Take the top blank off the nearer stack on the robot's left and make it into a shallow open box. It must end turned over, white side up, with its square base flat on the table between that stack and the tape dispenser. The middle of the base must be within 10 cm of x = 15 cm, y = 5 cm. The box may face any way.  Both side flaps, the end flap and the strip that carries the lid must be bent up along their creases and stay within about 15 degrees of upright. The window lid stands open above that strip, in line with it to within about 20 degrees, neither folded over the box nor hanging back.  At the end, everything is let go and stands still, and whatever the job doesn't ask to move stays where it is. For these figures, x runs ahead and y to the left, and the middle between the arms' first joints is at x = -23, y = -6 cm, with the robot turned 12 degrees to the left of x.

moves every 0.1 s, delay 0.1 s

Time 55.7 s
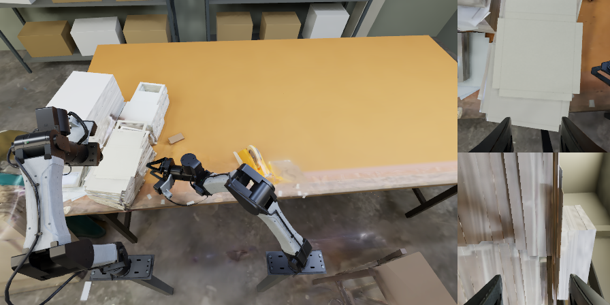C555 R425703372402508516493400505048 L397661356497588547600501504036

R497484495504497505500
R498488496503499504500
R499490497502500503500
R500493499
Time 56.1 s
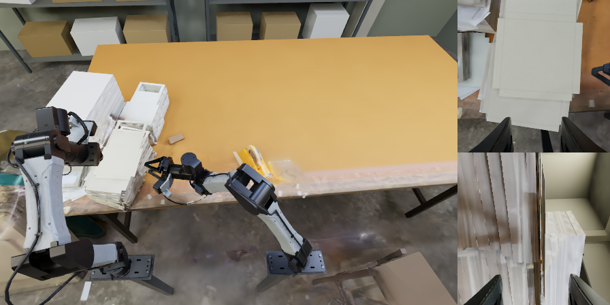C555 R424700371401504514497400502048 L397661356497588547600501504036

R501496500
R501497500
R501498501
hold
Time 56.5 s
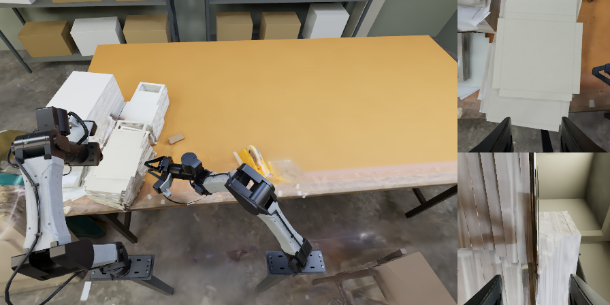C555 R424699371401502514498400501048 L397661356497588548600501504036

hold
R497500485500500499500
R494500471
R490501458500498499500
R486501452
R490501467
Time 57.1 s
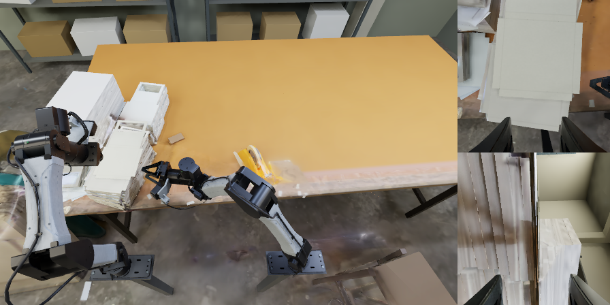C555 R422699363401503512497400502048 L397661356497588547600501504036

R490503477
R489503484
R488503484500502500500
R490504487
